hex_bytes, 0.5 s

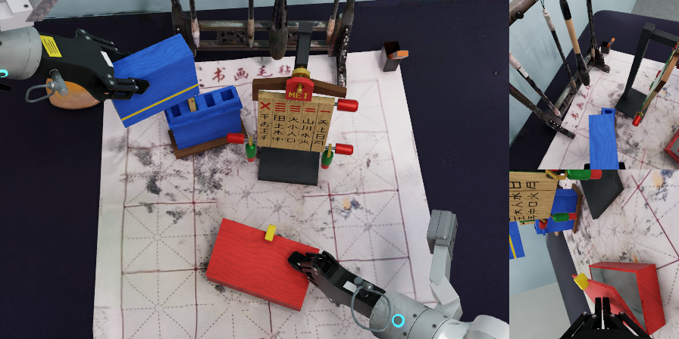R 55 734 203, -68 49 55, 38 87 -31, 0. L -149 586 394, 58 75 32, 49 0 -87, 35. Camera 808, 0 91 41, 100 0 0

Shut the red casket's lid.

8898E88C37148127F6FFF97F880A6164B7819A5FFF
